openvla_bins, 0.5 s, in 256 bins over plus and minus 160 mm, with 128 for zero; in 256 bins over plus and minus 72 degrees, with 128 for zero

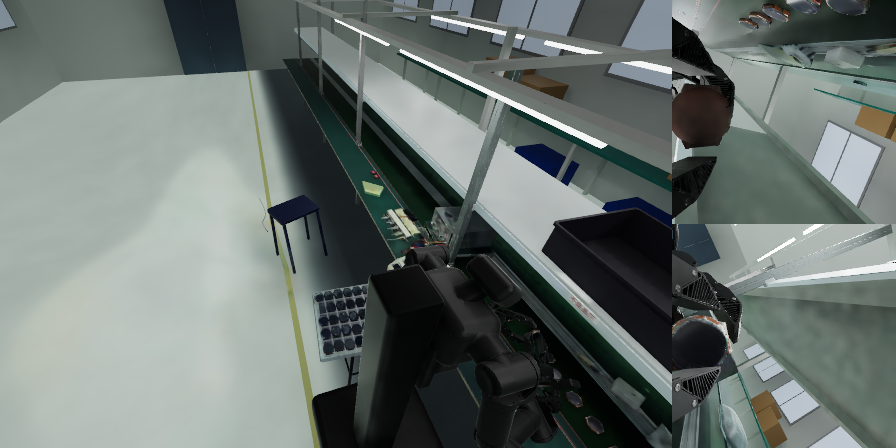R 817 460 1274, 15 -84 52, 90 34 28, 54. L 813 458 1285, 75 35 -56, 18 -92 -34, 74. Camera 1350, 0 -78 -63

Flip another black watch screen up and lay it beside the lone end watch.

138 134 157 101 129 118 30 118 115 170 156 141 127 176
